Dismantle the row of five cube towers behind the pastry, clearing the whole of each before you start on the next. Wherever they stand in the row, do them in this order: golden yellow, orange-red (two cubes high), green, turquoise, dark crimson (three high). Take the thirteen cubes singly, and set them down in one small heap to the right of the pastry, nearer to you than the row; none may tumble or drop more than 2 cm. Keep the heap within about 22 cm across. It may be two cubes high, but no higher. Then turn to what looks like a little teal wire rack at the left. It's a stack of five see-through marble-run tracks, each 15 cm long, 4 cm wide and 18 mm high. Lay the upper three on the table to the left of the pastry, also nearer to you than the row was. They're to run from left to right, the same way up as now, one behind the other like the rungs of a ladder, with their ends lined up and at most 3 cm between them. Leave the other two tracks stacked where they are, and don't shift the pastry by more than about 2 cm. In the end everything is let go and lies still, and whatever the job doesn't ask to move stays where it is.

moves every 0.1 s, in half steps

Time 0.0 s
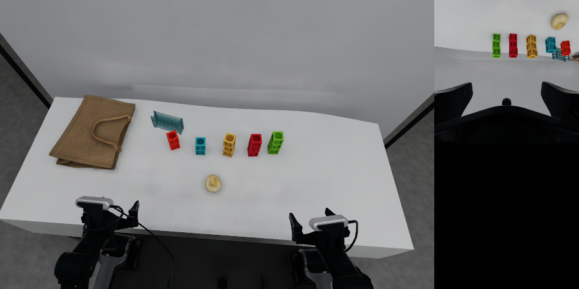C560 R565691306487550586401498486100 L426697317511554584401504510100

L504498524
L509498549497500501500
L512498573496500499494
L513498585494500501494
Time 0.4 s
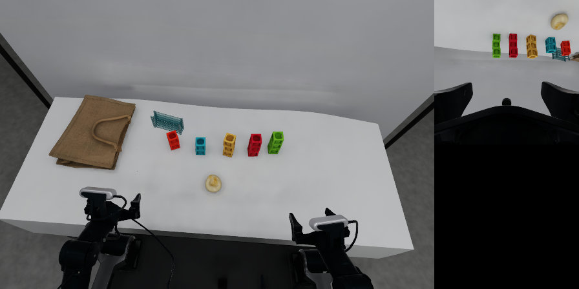C560 R565691306487550586401498486100 L427697324510556582401504510096

L514498588494500501489
L514498588494500501492
L514500588493502500489
L516498589493500500493
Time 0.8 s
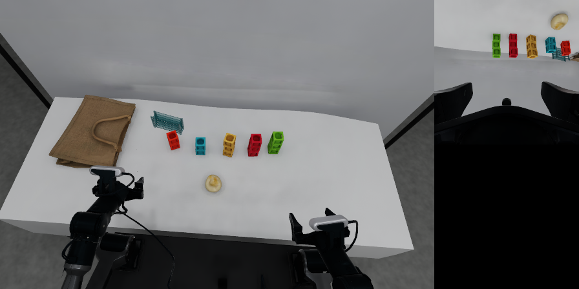C560 R565691306487550586401498486100 L429698338510562578401503510082

L513492590494502498500
L512490591494500498500
L516492589494504501500
L522494586493506500500
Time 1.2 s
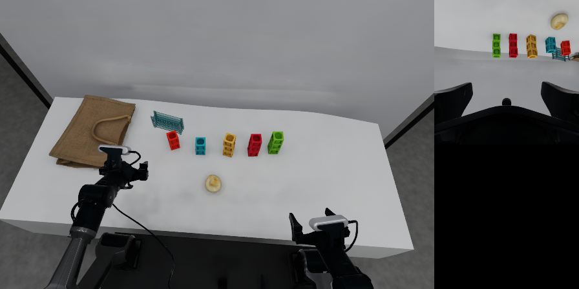C560 R565691306487550586401498486100 L431698352510567574401503511080

L532498583493508500500
L540500581492508502500
L548502577490508501500
L550504573490506501500
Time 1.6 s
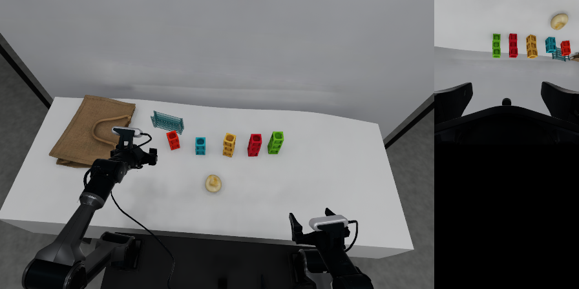C560 R565691306487550586401498486100 L438700364513573567401503515080

L555508569490506501500
L558506564492506502500
L562508562491506503500
L564510556489506502500
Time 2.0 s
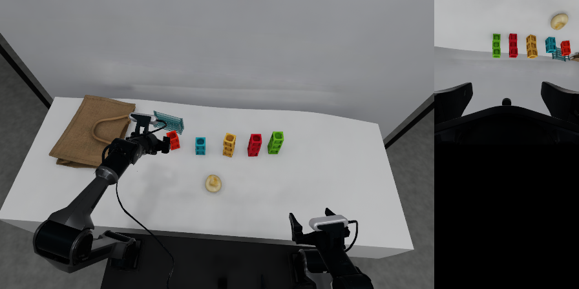C560 R565691306487550586401498486100 L448702375515577563402503519080

L565514550488506504500
L566514545486506503500
L568516542488506504500
L570516539488506504500
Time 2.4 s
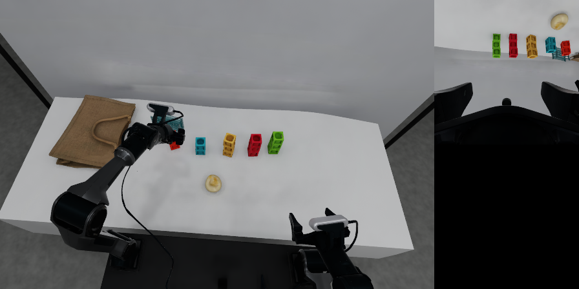C560 R565691306487550586401498486100 L459704384516581557403503523080

L572520535488506504500
L574520534488506504500
L574522529488504504500
L573522527488504504500
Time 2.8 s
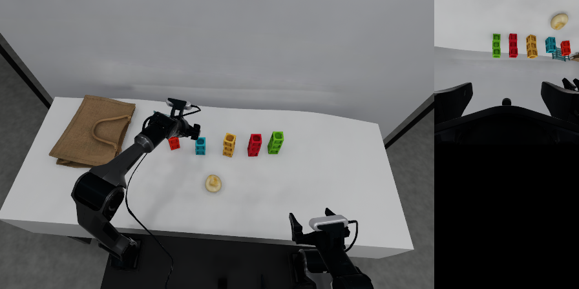C560 R565691306487550586401498486100 L472708390517585551404503527080

L573524524490504505500
L574526522490504505500
L573528519491504503500
L574530518491504503500
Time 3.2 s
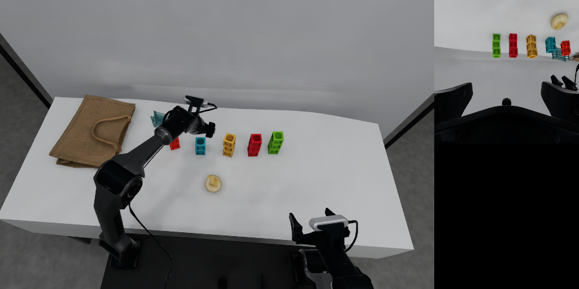C560 R565691306487550586401498486100 L485713394517588545404503530080

L574532515491504503500
L573534512491504503500
L572538511491504503500
L572540511491504503500
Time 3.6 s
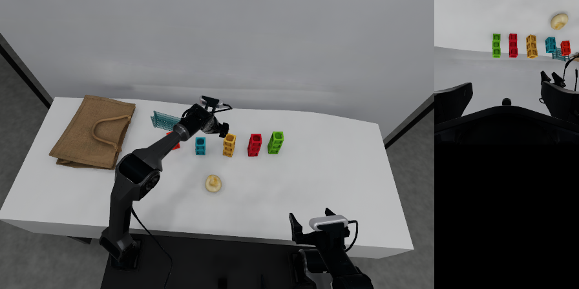C560 R565691306487550586401498486100 L497719397516590541405502533080

L570542510491504503500
L569544507491502503500
L545530501493500503500
L537532502494500501500
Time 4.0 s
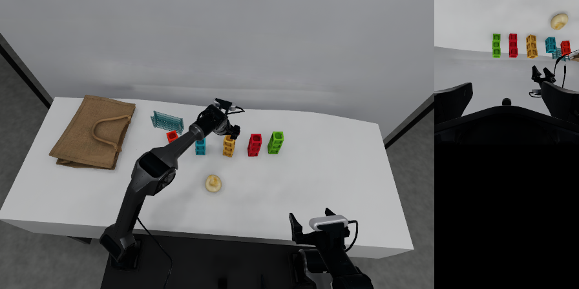C560 R565691306487550586401498486100 L507726399515591538406501535080

L532532506
L532532509
L522522503
L517518504
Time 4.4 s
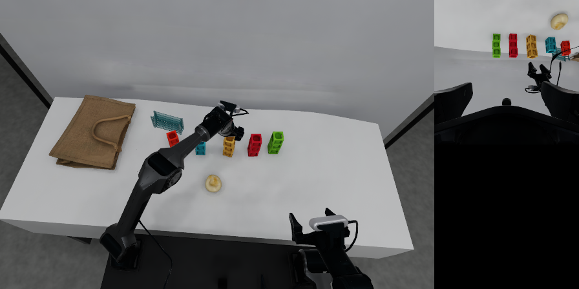C560 R565691306487550586401498486100 L511731401515592537406501535080

L513516506
L513516506
L511516505
L509514504
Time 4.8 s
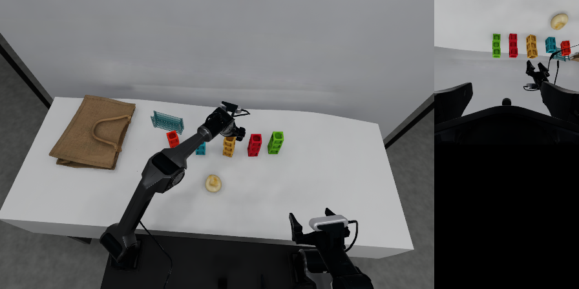C560 R565691306487550586401498486100 L513734402515592537406501535080

L509512504
L508512503
L508512503
L504508501
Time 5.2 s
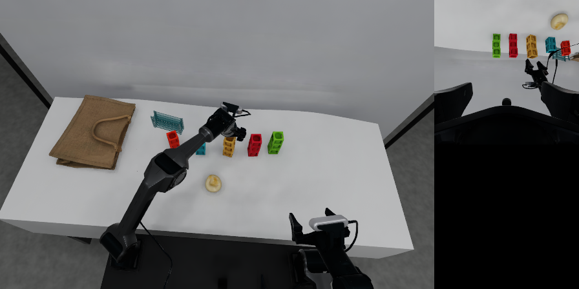C560 R565691306487550586401498486100 L514737403515592537406501535080

L503502499
hold
L502496497
L502498497
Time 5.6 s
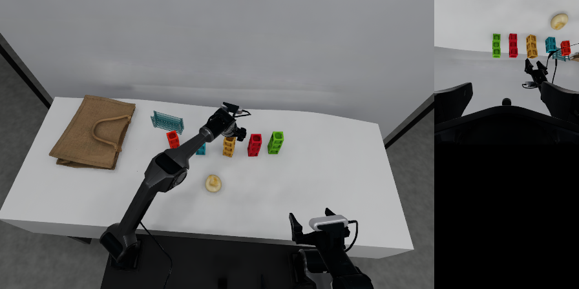C560 R565691306487550586401498486100 L514737404515592537406501535080

hold
hold
hold
hold
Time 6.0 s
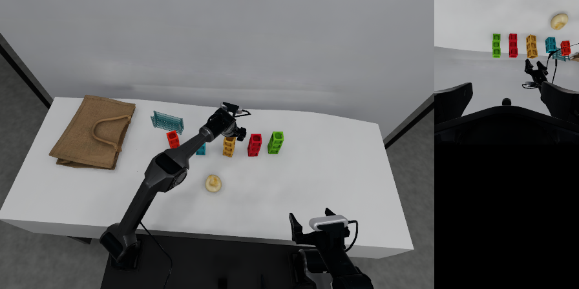C560 R565691306487550586401498486100 L514737403515592537406501534080

L501520498497502501500
L500538500496502502500
L499546502495502504500
L501534503
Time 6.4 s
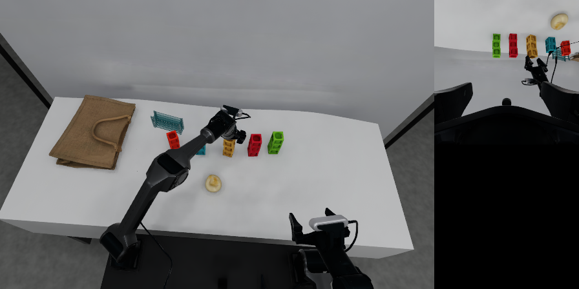C560 R565691306487550586401498486100 L514742402513593534406500534080

L501526506
L501518506500502500500
L502518508
L502520508
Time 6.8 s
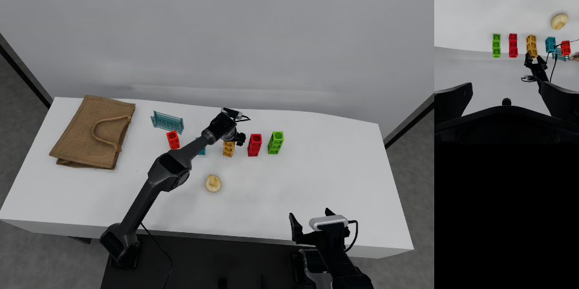C560 R565691306487550586401498486100 L514746402512594532406500534080

L502518508500502500500
L502516508
L500514507
L498510506
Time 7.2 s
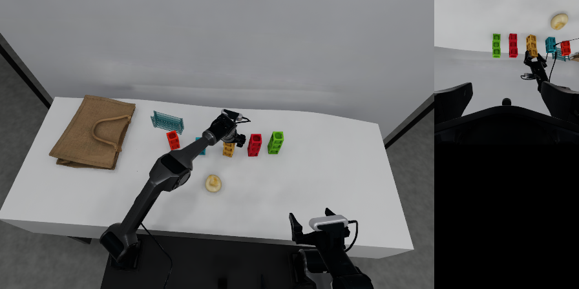C560 R565691306487550586401498486100 L514749402512594532406500534080

L498506506
L498506506
L498506506
L498504506
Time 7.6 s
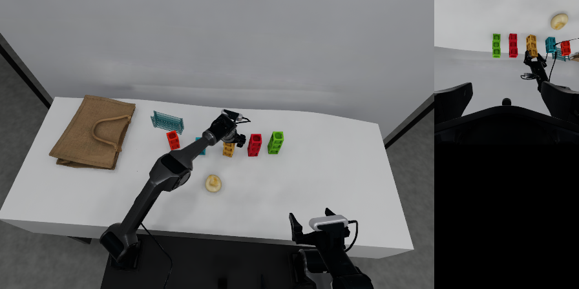C560 R565691306487550586401498486100 L514749402512594532406500534080

L498504506502502501489
L498502506502502501489
L497502505500502500460
L499498504501500498460
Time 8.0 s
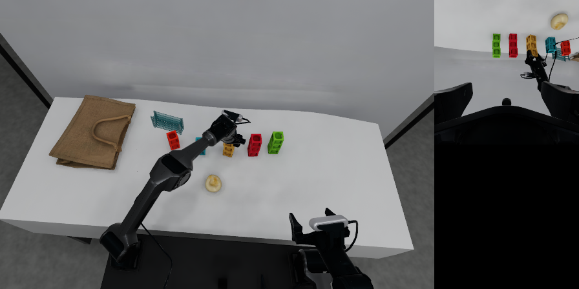C560 R565691306487550586401498486100 L514750402512594531407500535050

L499494504501500498473
L501496503500500500485
L500496500500500500485
L500498500500500500485
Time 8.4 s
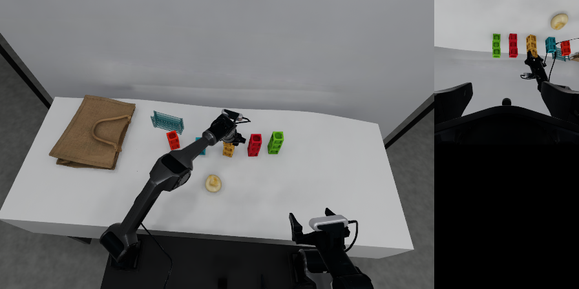C560 R565691306487550586401498486100 L514750403512594532407500536044

hold
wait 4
L498478496
L498454496
L513446480500506500490
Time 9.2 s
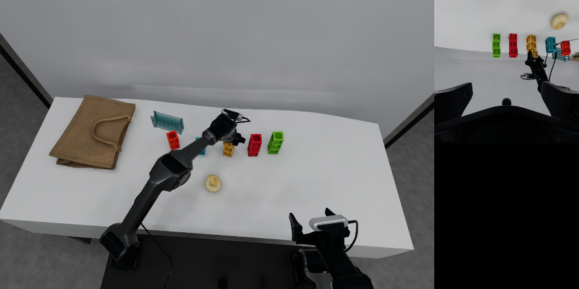C560 R565691306487550586401498486100 L514748402511594531407499536044

L530442465501514498490
L545466450503524499490
L556492436500532500490
L559516431500540500490
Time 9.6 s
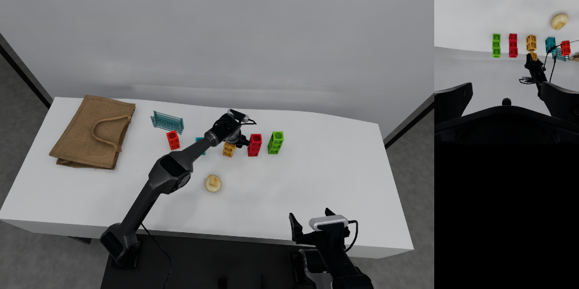C560 R565691306487550586401498486100 L519743395515595529412499547044

L559524436501544498490
L557526442504546498490
L557526446505546496490
L554532450505546496490
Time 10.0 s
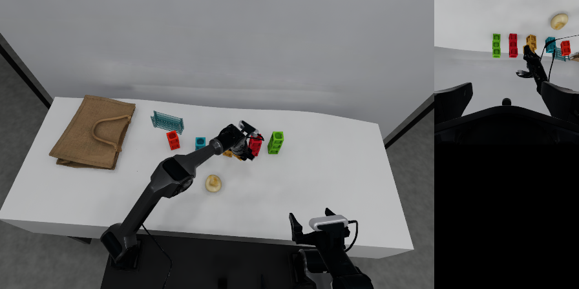C560 R565691306487550586401498486100 L527749385521595524426500567044

L552538450505546496490
L547548457504544498490
L541562460501540498490
L530570469501532498490
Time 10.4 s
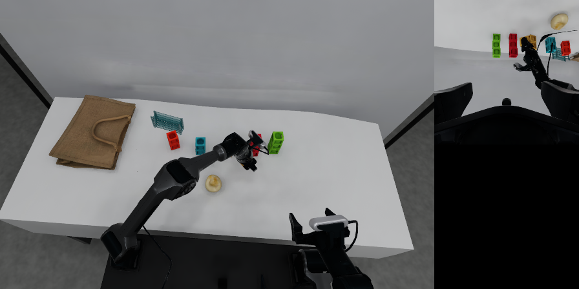C560 R565691306487550586401498486100 L533756379527594519444500583044

L521568478501524498490
L517558485501518498490
L514536490501512498490
L512530493501508498490
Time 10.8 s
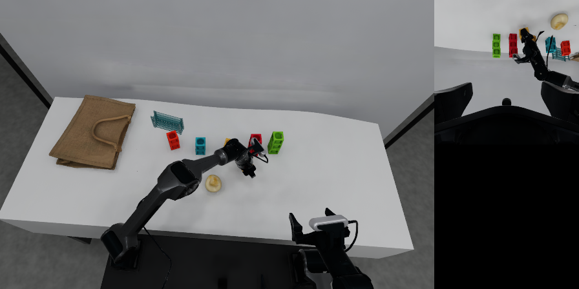C560 R565691306487550586401498486100 L534765376529594516452500588044

L510526495
L509528497
L509526497
L509524497
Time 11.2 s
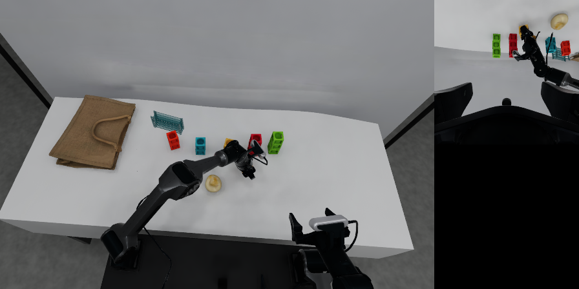C560 R565691306487550586401498486100 L534768376529594515453500588044

L509522497
L509520497
L509516497
L509510497
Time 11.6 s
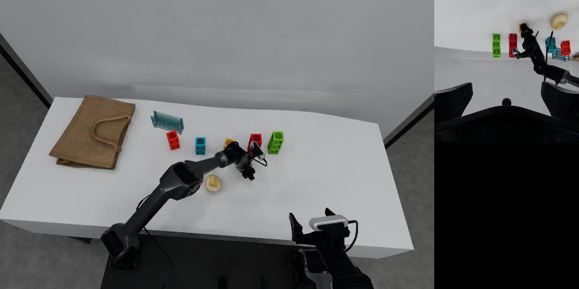C560 R565691306487550586401498486100 L534771376529594515453500588044

L509506497
L508506495
L508506495
L507504497
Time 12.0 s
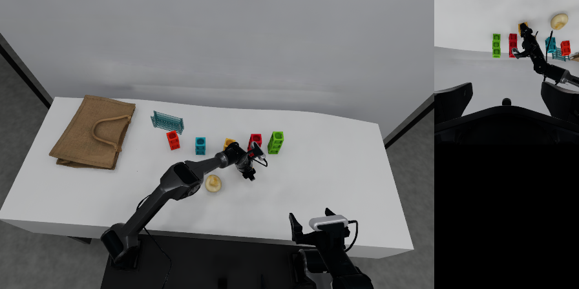C560 R565691306487550586401498486100 L535771376530594516453500588044

L502504497
L501504498500500500514
L500502500500500500509
hold
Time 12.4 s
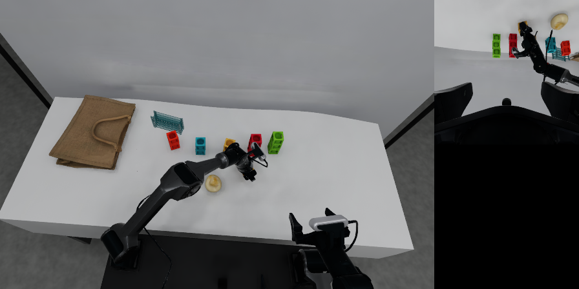C560 R565691306487550586401498486100 L535772376530594516453500588053

hold
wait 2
L498474499
L498450499
L492422505500484500505
